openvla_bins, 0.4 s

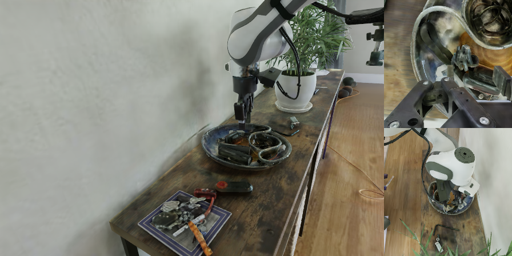R 180 -15 791, 10 90 41, -47 41 -78, 54. Camera 421, -7 -90 -43

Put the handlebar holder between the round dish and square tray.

129 135 130 143 125 89 156
